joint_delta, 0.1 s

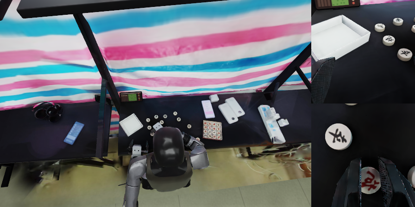R joints -36 -15 44 -16 91 62 -72, 221 29 16, 43 29 -85, 56 -83 -1, 16. L joints 53 19 -8 -41 -6 -7 -2, 164 147 79, 95 -13 -29, -15 -99 -3, 82. Camera -112 50 1071, 47 -1 -88, -6 -100 -2

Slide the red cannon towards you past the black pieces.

R531484510450510506479499
